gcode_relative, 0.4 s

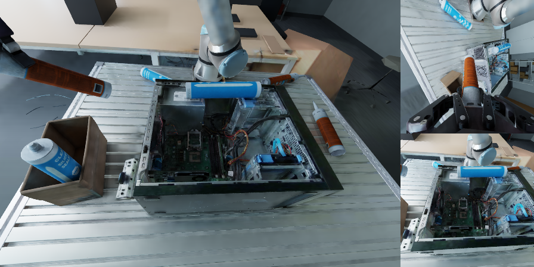R 419 -449 277, 26 56 -79, 24 75 61, 48. Camera 737 -123 486, -60 11 -80, 5 99 10

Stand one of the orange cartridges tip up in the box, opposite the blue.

G91 G1 X2.4 Y1.1 Z3.0 A-0.3 B-0.8 C0.6 S36.0
